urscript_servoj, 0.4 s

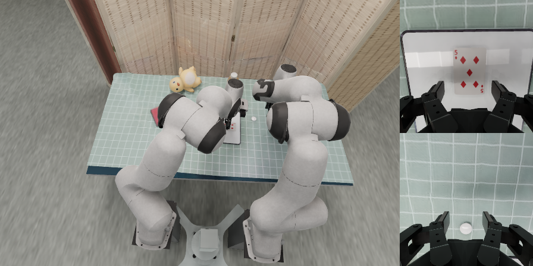R joints 10 25 -13 -117 8 141 33, 598 -279 92, 0 -1 -100, -100 -6 0, 50. L joints -45 32 15 -114 -14 144 24, 527 -55 45, 0 0 -100, -100 -1 0, 70. Camera -173 49 1139, 49 3 -87, 10 -99 2
servoj([0.1766, 0.4387, -0.2287, -2.0348, 0.1476, 2.4559, 0.5767]) # right
rq_move(106) # right
servoj([-0.7768, 0.5596, 0.2578, -1.9891, -0.2455, 2.5211, 0.4137]) # left
rq_move(46) # left

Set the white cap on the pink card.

servoj([-0.7875, 0.5180, 0.2713, -2.0023, -0.2228, 2.4899, 0.3980]) # left
rq_move(44) # left
